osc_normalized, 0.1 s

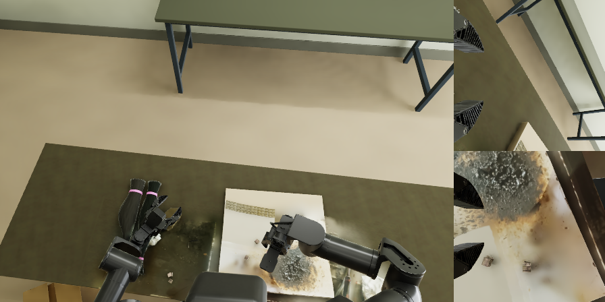R 305 -185 126, 0 0 -100, 46 89 0, 45. L 477 223 142, 77 -39 -50, -57 -77 -28, 64. Camera 27 4 1374, 50 0 -87, 0 -100 1

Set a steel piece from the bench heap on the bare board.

[0.018, -0.075, 0.014, 0.000, 0.000, 0.000, 0.13, -0.054, 0.000, -0.007, 0.044, 0.014, -0.048, -0.03]
